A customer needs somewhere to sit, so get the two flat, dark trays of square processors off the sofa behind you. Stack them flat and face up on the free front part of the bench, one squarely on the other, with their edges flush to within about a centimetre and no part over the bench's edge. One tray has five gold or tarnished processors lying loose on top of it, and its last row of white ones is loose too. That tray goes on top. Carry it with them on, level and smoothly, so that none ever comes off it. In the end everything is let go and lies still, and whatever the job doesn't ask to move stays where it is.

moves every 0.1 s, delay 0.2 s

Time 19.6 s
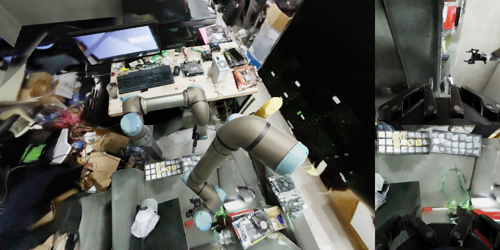C567 R521761216500600500598500518087 L526823321482500402500400500036

L504500502
hold
hold
L500500496
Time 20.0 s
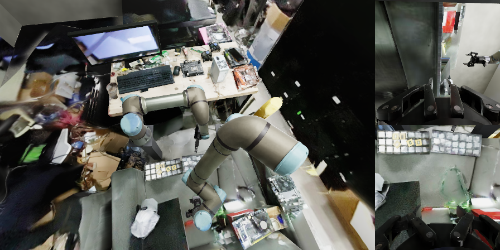C567 R521761216500600500598500518087 L528823321482500402500400500036

L501500492
L501499486
L502499484
L502498483500500500494
L504498485500500500494
L503498487500500500493
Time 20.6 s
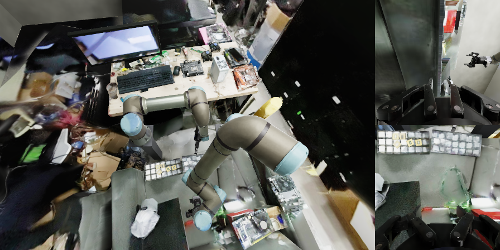C567 R521761216500600500598500518087 L528823316482500402500400500036

L502498489
L501498493500500499482
L502497497500500499483
L502497500500500499473
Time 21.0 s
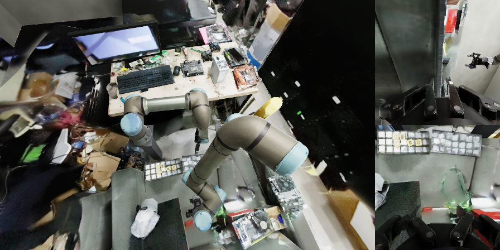C567 R521761216500600500598500518087 L528823312482500402501400500029

L502497500500500500487
L501496500500500500489
L501494500500500500490
L502491500500500499490
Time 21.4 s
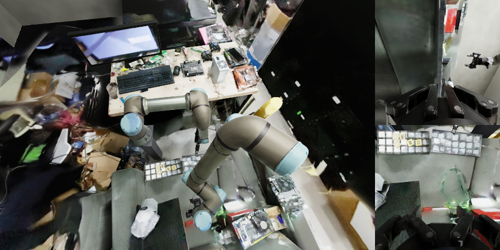C567 R521761216500600500598500518087 L528823312482500402500400500011

L502489500
L502484500
L502481500
L502476500
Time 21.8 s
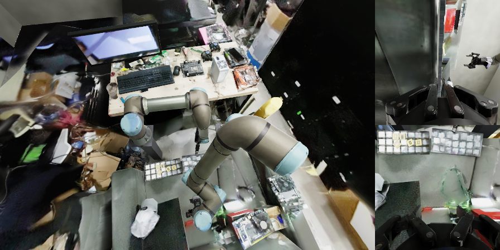C567 R521761216500600500598500518087 L528820312482500402500400500011

L502475500
L501479500
L502485500
L501493500
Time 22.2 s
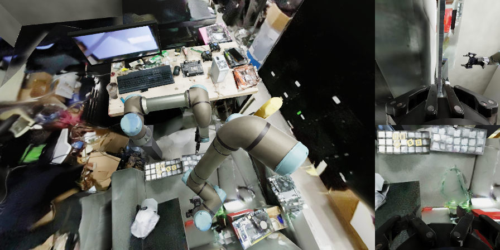C567 R521761216500600500598500518087 L528812312482500402500400500011

L502496500
L501498500
L501498500
L501498500
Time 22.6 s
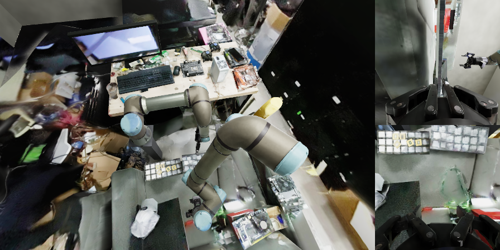C567 R521761216500600500598500518087 L528810312482500402500400500011

L502498500
L502498500
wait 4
L499495500
L498490500
L493477498
L490468496500502500490
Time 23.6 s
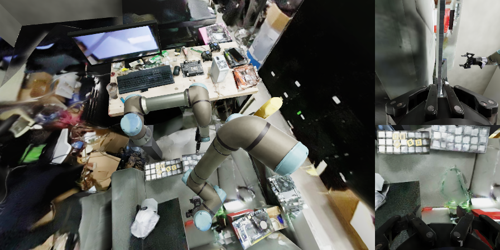C567 R521761216500600500598500518087 L529809311482500402500400500011

L481453492500505500490
L475446489500507500490
L465437488500509500490
L463435489500510500490
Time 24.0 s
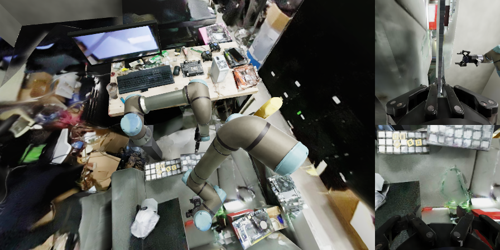C567 R521761216500600500598500518087 L523793309478500403500400500011

L463432496501511500490
L465431501501510500490
L471429511500508499490
L475429517500506499490
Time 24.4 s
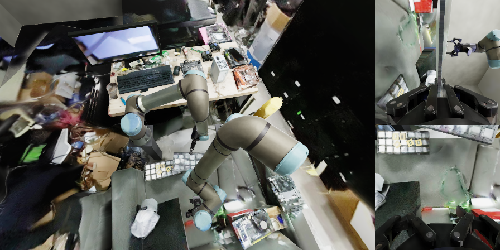C567 R521761216500600500598500518087 L510769307466501406500400500011

L483429527500504499490
L485431532500503500490
L489433539500504500490
L490436542500504500490
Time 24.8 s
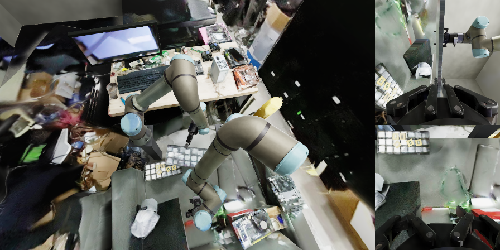C567 R521761216500600500598500518087 L503747313460501408499400500011

L493440549501507500490
L493444553500509500490
L494451561500515500490
L494456565500518500490
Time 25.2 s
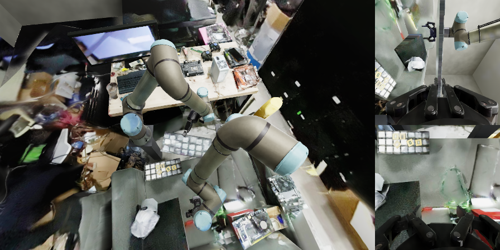C567 R521761216500600500598500518087 L500724329454501411499400500011

L493465571501524500490
L491471573501526500490
L488476574500530501490
L485477572500530501490
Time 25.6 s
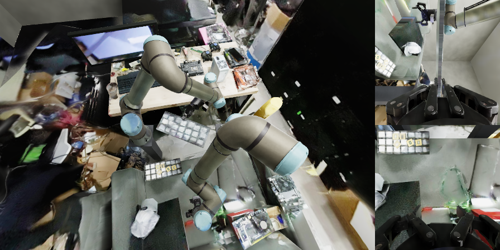C567 R521761216500600500598500518087 L498708353434502425498400499011

L483479569500532501490
L483480566501532500490
L485481562500532501490
L486481559500532501490
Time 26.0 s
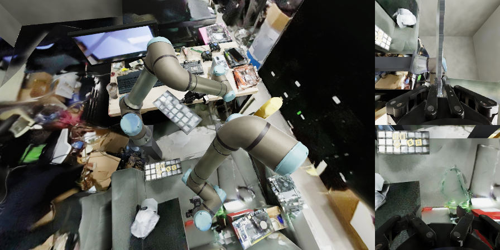C567 R521761216500600500598500518087 L492700378410502455498400500011

L490482555500531501490
L493484552501532500490
L498487546500531500490
L501489542500532500490
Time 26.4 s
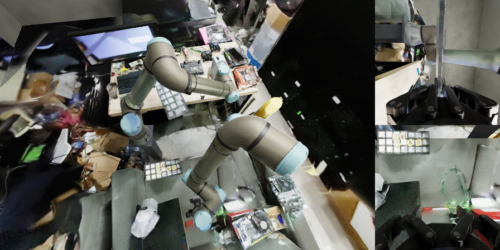C567 R521761216500600500598500518087 L488694399400502494498400500011

L505494535500532500490
L507498531501532501490
L509503523501532501490
L511507518501532501490
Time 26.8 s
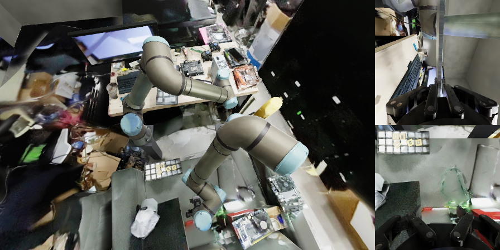C567 R521761216500600500598500518087 L489690414406502533498400500011

L513514508500532500490
L515519503500532500490
L516525495500531500490
L518528491500532500490
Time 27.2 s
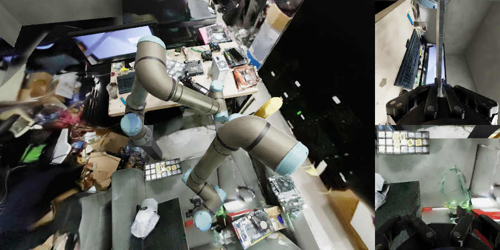C567 R521761216500600500598500518087 L493693419426501568499400500011

L520534484500532501490
L522538479500532501490
L524543473501531501490
L526546469500531500490
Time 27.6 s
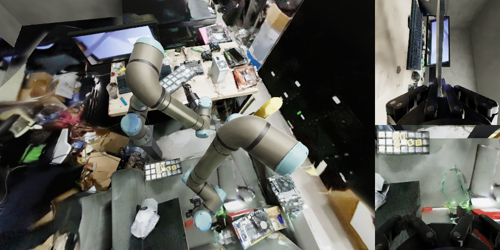C567 R521761216500600500598500518087 L499704416459501591499400500011

L523548470500529500490
L520549471500526501490
L512545480501517501490
L508541486501512501490
